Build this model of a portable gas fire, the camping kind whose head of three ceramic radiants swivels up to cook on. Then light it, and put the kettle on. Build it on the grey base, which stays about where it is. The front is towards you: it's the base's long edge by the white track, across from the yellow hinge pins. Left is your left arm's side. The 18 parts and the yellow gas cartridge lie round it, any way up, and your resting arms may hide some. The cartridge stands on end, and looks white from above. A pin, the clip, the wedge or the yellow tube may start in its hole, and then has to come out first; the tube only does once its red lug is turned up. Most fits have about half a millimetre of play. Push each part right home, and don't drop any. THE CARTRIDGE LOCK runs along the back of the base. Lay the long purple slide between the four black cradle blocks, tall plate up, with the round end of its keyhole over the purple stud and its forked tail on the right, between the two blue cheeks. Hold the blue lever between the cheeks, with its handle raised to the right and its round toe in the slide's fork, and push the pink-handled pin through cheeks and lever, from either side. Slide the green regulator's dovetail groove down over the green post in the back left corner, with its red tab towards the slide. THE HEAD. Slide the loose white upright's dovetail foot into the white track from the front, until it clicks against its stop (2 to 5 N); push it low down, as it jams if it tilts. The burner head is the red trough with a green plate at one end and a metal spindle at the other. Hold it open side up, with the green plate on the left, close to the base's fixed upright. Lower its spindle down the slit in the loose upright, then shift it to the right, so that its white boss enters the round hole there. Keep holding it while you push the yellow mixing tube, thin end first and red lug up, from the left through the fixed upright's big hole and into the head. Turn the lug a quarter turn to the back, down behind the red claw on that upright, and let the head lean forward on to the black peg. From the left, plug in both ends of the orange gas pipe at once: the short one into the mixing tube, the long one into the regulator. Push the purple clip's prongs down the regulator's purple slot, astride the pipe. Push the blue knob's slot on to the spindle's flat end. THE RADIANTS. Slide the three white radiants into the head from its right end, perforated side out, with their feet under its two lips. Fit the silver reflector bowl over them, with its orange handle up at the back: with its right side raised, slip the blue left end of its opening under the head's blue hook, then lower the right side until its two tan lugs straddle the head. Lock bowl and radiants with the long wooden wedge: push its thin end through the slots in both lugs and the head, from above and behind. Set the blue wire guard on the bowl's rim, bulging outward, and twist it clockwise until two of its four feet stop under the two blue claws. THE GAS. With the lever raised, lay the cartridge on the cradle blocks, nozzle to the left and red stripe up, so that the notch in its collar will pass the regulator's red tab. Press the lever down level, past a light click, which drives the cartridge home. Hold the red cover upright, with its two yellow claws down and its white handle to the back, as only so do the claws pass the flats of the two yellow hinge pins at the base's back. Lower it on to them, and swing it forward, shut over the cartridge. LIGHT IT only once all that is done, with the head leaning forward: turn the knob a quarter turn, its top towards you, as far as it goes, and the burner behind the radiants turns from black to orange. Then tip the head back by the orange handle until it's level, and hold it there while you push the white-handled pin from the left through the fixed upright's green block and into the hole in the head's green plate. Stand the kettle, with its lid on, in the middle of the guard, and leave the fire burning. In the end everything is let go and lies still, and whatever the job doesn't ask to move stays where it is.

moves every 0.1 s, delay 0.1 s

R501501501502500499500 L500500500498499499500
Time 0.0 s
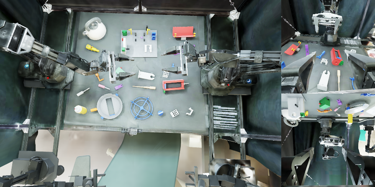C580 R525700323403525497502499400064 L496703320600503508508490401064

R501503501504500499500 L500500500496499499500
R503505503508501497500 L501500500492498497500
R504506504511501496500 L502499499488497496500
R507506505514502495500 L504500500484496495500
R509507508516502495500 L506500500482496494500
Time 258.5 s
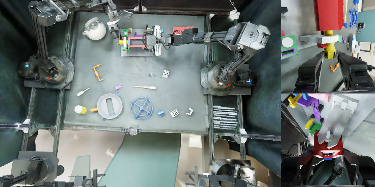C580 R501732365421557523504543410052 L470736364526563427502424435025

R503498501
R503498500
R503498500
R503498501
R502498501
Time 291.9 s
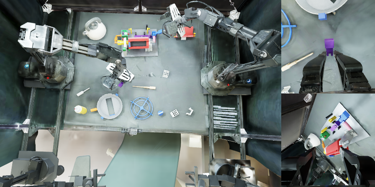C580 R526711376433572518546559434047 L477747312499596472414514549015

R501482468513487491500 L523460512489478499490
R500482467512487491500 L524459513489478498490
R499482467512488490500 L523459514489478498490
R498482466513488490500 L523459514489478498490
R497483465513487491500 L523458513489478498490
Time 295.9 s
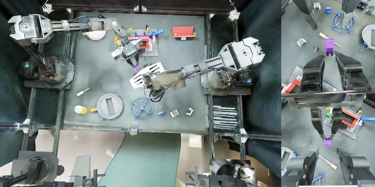C580 R500702315476584548586495551039 L496715324539574445416505447015

hold
R499501501
R499503502499499500500
R497507506499498499500
R497512509498499498500
R497514512
R499516512
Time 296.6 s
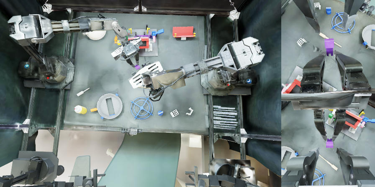C580 R498703316474585547584496554039 L496715324539574445416505447015

R500515510499500498500
R500514507
R501513508
R501514507
R501513507
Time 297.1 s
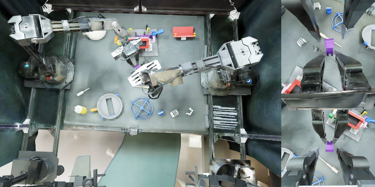C580 R497706318474585545584497555039 L496715324539574445416505447015

R501511507
R502509506
R503508506
R503507505
R503506504
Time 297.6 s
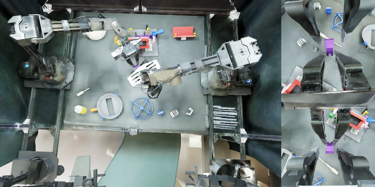C580 R497708319474585545584497555039 L496715324539574445416505447015

R503507505
R503507505
R502505504
R502503502
hold
hold
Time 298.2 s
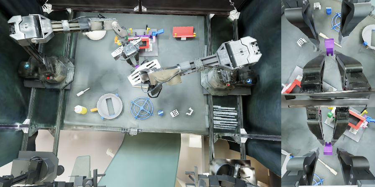C580 R497709320475585546584495554039 L496715324539574445416505447015

hold
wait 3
R500500499500500500462
R500500500500500500462
R500500499500500500476
R500500499500500500482
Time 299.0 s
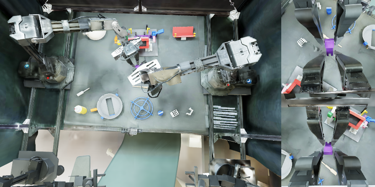C580 R497710320475585546584495554019 L496715324539574445416505446015

R500500500500500500482
R500499500500500500482
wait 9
L499501500500501501516
L500501500500501501516
L500500500500500500512
L501501501
L501501502
